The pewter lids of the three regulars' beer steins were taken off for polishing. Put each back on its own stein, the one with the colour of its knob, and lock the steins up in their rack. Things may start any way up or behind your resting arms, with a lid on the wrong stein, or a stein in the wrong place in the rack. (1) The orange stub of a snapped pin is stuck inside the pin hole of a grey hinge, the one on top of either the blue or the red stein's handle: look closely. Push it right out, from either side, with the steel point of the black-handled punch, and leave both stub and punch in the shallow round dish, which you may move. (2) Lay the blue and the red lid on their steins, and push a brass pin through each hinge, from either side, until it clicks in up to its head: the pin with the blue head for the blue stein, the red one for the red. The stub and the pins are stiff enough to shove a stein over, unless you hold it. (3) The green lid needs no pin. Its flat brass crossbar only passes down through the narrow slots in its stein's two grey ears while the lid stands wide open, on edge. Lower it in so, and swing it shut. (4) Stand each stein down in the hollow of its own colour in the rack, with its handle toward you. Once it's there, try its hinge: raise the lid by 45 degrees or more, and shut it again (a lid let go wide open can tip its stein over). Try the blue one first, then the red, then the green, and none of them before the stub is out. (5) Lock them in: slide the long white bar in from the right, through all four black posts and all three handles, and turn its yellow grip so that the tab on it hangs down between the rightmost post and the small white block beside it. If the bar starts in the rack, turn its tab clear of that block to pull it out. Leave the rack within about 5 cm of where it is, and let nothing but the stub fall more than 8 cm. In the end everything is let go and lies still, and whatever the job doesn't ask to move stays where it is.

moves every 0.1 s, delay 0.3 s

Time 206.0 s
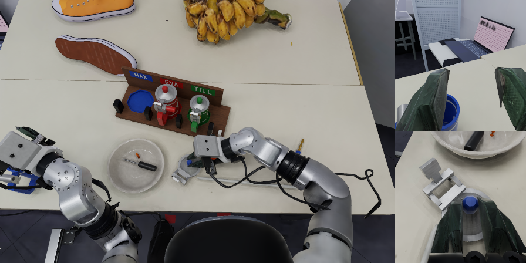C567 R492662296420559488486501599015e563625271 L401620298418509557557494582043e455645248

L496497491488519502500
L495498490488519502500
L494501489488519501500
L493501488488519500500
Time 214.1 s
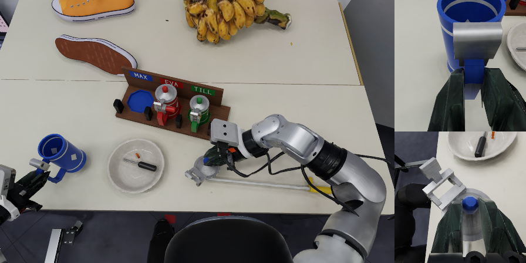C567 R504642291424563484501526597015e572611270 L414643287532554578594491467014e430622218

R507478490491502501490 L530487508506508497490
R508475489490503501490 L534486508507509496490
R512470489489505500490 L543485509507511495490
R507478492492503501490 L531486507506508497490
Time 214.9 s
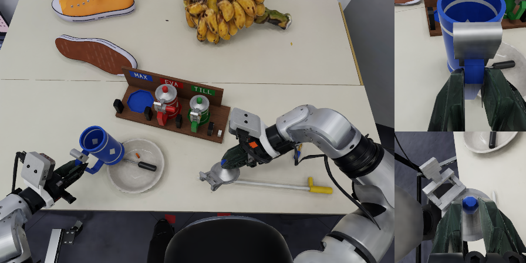C567 R512629286427564478514546588015e575602268 L436640291550548572585487449014e432625218

R504482496491500504490 L530491506505508499490
R502480499491499507490 L535493507505509500490
R503477503492499508490 L544493508505512500490
R501485503494499506490 L531494505504509500490
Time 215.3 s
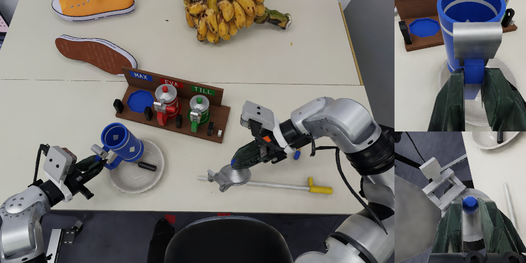C567 R516621284426562473517556581015e575597267 L447640293558545568579487440014e432627220

R494492511503500504490 L530496505503509501490
R487496518510500504490e493495506 L534497506503510503490
R483496524515500504490e492496507 L542497507503513504490
R486496517510500504490 L530498504502509503490
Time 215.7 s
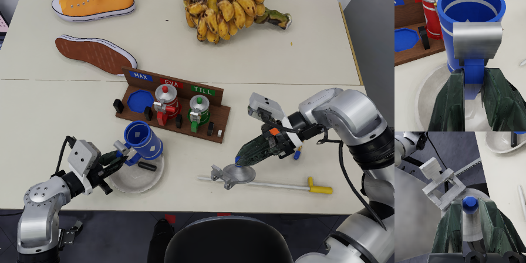C567 R517616284423554467514565575015e574595268 L460640296565545561572489431014e432629225

R487498515510500503490 L529499504502509503490
R486498517513501502490 L534499506502510504490
R483497519516501502490 L542499508503512505490
R487496514512501502490 L528501505502508504490
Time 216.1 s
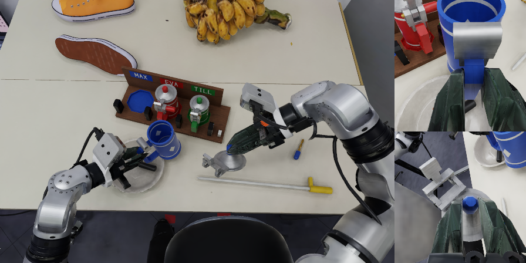C567 R513616291422557475514555583015e572595270 L471642298569549553564493423014e432629232

R485497518514501501490 L513500502502504501490
R481498523518502501490 L503496503
R477499528523503500490 L502491505504500499490
R478498531525504500490 L502490505504500499490
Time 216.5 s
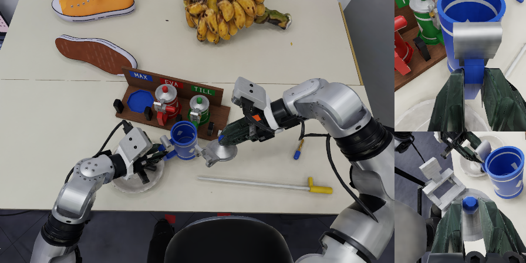C567 R509617296421560486516543589015e570596272 L482644299572553544555495416014e433629239

R478499527523503500490 L501490505504500499490
R480499524520503500490 L501492503503500499490
R482498519517502501490 L501493503503500499490
R487496513512501502490 L501495502
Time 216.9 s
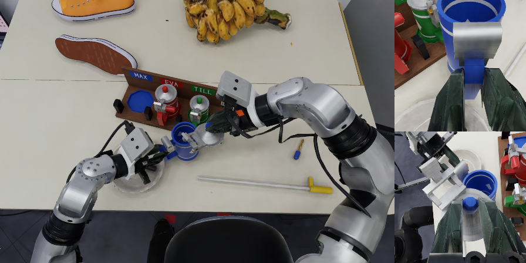C567 R502618305422563505521519596015e567597274 L482644299572553544555496416014e433629239

R489498506508499502490 L501497501
R489500502506499502490
R488501500505499502490
R488501499504499502490
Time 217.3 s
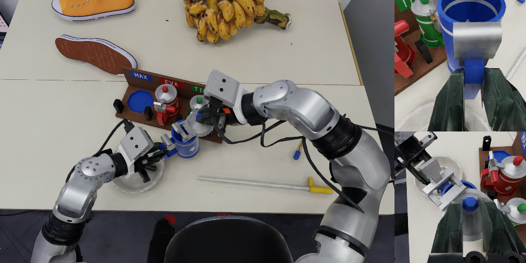C567 R499620310423562514524507597015e565599275 L482642300572552546555497416014e433629239

R488499499504498503490
R488499499504498503490
R488499499504499503490
R490497499503499502490
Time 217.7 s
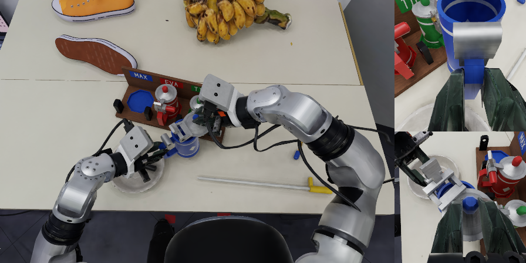C567 R496623310424562517525504597015e564601276 L482642300572551546555498416014e433629239

R492495499502498503490
R494493498502498503490
R494493499502498503490
R494493499502498503490
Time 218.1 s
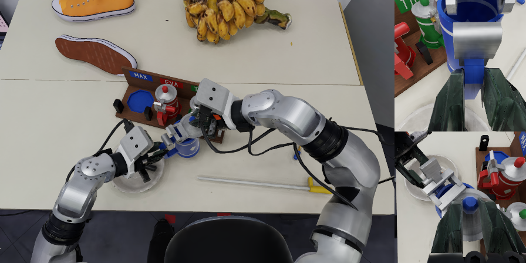C567 R495624310424562519525502597015e564602276 L482642300573551546555498416014e433629239

R495493500502499503490
R496494500
R497496500
R498499499
hold
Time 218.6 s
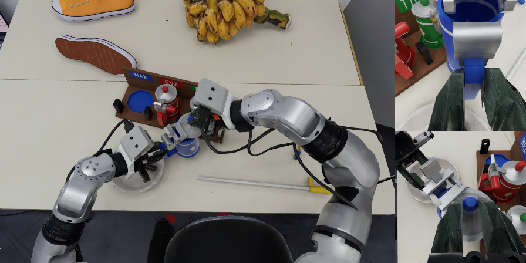C567 R494623310423561519524501597015e564602276 L482642300573551546555498416014e433629239

hold
hold
hold
R498502500501499499490
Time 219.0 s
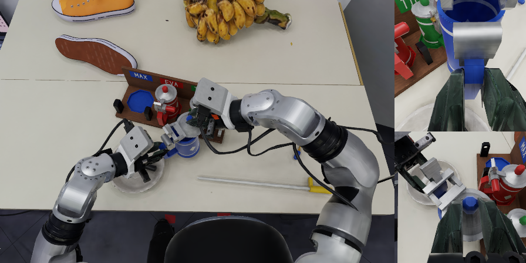C567 R494623310422560519524501597015e564602276 L482642300573551546555498416014e433629239

R496503500501497498490
R495505499501498498490
R496505499
R496505499
R495506497
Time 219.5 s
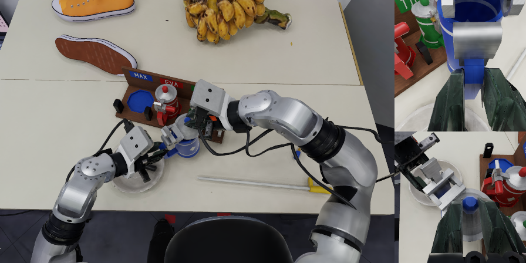C567 R492623308422560517521501598015e563602277 L482642300572551546555497416014e433629239

R495505497
R496503497
R499504499
R500505500
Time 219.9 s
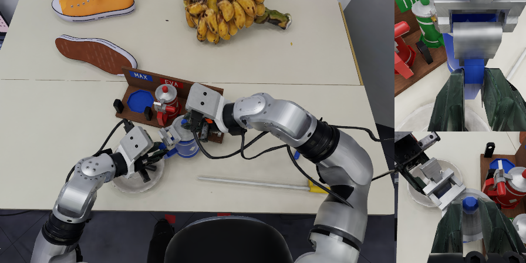C567 R490625308422560517521500598015e562603277 L482642300572551546555498416014e433629239

R501504500
R500502501
hold
R501501501
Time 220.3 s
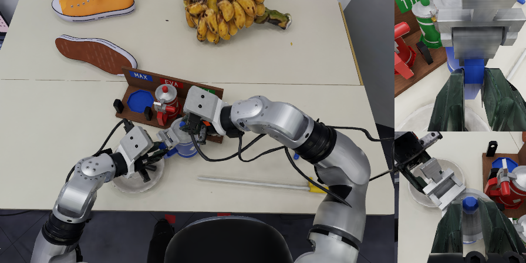C567 R490626307422560517522500598015e562604277 L482642300572551546555498416014e433629239

R501502501
R501502501
hold
hold
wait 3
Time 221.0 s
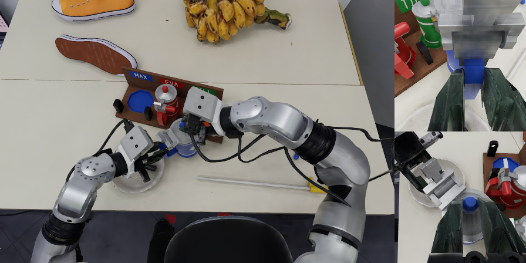C567 R490627307422561517521500598015e562604277 L482642300572551546555498416014e433629239

hold
R500499500500500500526
R500499500500500500526
R506493499500500500520
R512488497
R515483495
R514481493
R509487494
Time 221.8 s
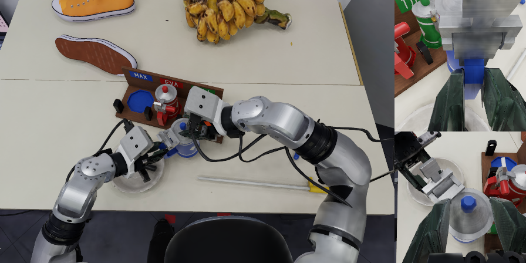C567 R492625308423561519523499597039e563603277 L482642300572551546555498416014e433629239

R503494496
R499498497
R500498498
R500498498
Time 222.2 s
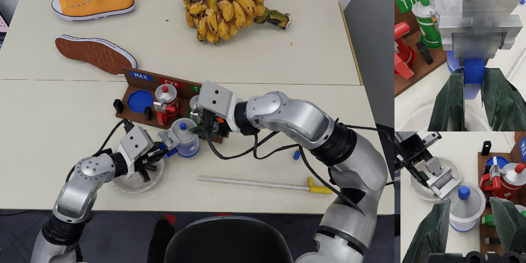C567 R496621307423561518522499598039e566601275 L482642300572551546555498416014e433629239

R500498498
hold
hold
hold
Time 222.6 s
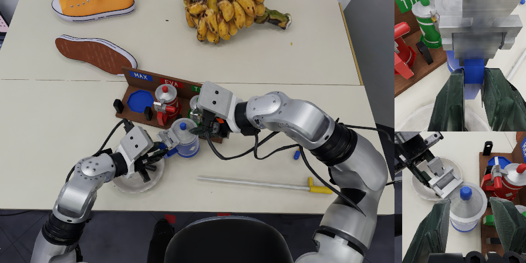C567 R496621307423561518522499598039e566601275 L482642300572551546555498416014e433629239

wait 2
R499496515504505501500
R499491530508510502500
R499489536510512502500
R502490540511514502500
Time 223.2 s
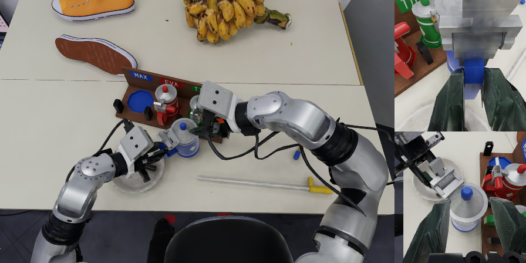C567 R495620307422561518522499598039e565600275 L482642300572551546555498416014e433629239

R503491542511517503500
R503494533508513502500
R508498525506515504500
R513503522504518505500
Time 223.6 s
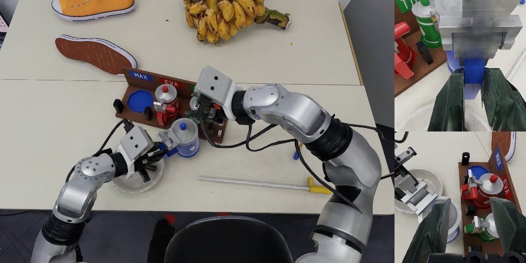C567 R495617319425555537537489592039e563601277 L482642300572551546555498416014e433629239

R516508515502521508500
R517509508500521509500
R518512500498520510500
R520512497498520510500
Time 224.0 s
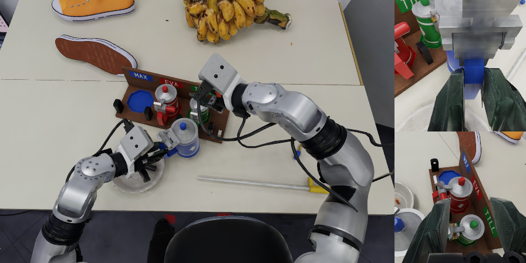C567 R498617327431550553554487583039e563604277 L482642300572551546555498416014e433629239

R522514493497520510500e510531486
R523514491497520510500e508531484
R525514489497520509500
R525515488497520509500
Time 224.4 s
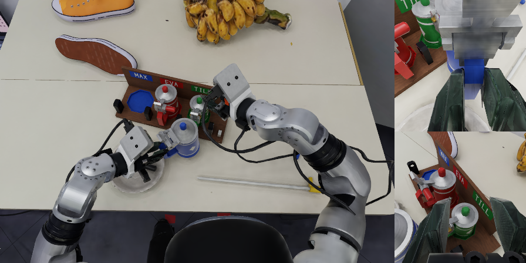C567 R506624328442546568575497566039e567613273 L482642300572551546555498416014e433629239

R526516485497520507500
R529518484497521505500
R519511488499514503500
R519512488499514502500
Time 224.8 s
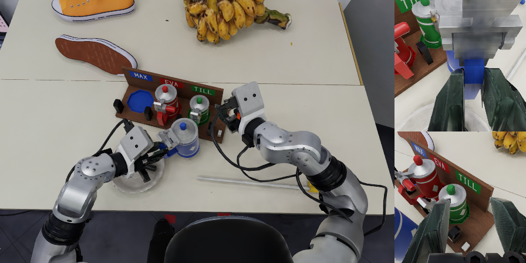C567 R516631325457545578589508545039e571623267 L482642300572551546555498416014e433629239

R524516486498516501500
R521516486497514501500
R522514486498514500500e500516481
R527516484498516499500e499517477
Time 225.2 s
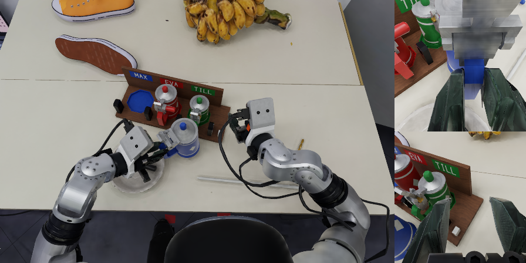C567 R526638320474548584597513523039e573630259 L482642300572551546555498416014e433629239

R524515485498514499500
R524514484499514498500
R526517482498516497500
R524516483498514497500
